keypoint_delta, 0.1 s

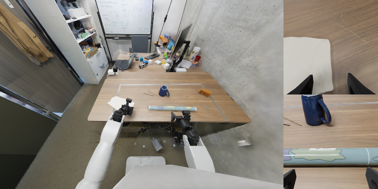R 300 605 296, -1 34 94, 100 3 0, 89. L -99 657 378, 29 65 70, 92 0 -39, 44. Camera 699, 0 78 63, 100 0 0

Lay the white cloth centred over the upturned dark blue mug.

R500498502 L502502507506502494498502499
